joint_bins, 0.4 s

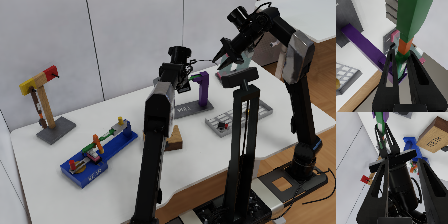R joints 19 111 -137 80 21 112, 341 -154 256, 37 50 -78, -92 6 -40, 34. L joints -43 134 -135 38 2 -113, 430 -65 161, 56 -52 -64, 70 -11 71, 15. Camera -504 504 922, 68 -36 -65, -48 -88 -1

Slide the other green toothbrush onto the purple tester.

128 128 128 128 128 128 92 128 127 129 127 127 128 96
